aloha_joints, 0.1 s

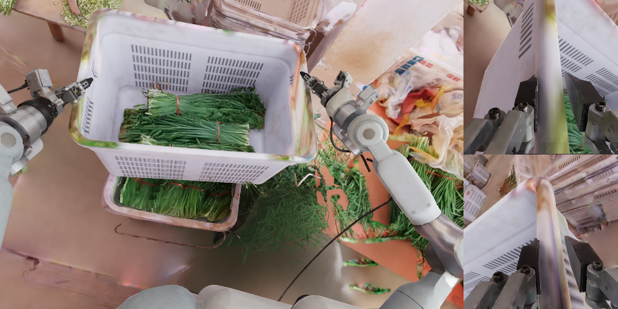R joints -138 -58 117 83 147 -12 34, 737 18 700, 75 49 -45, 19 -80 -57, 25. L joints 16 33 24 -97 -147 31 6, 469 588 692, 89 -11 -45, 23 -74 63, 25. Camera 82 265 1411, 41 -12 -91, 24 -94 23
[0.281, 0.579, 0.415, -1.698, -2.572, 0.549, 0.101, 0.25, -2.400, -1.008, 2.034, 1.442, 2.565, -0.210, 0.589, 0.25]

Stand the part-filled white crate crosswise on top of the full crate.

[0.298, 0.585, 0.411, -1.689, -2.579, 0.549, 0.106, 0.45, -2.399, -1.006, 2.032, 1.440, 2.565, -0.207, 0.592, 0.45]
